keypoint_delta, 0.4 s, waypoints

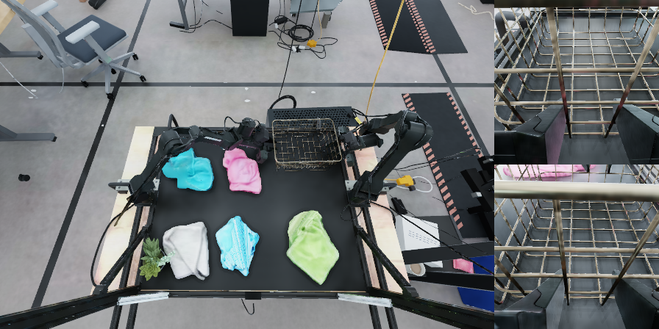R 382 855 467, -90 43 -3, -3 0 100, 35. L 128 857 492, 92 39 2, 2 0 -100, 34. Camera 910, 0 91 42, 100 0 0

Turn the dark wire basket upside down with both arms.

R500490500499500536501499466 L500490500500499535501499466
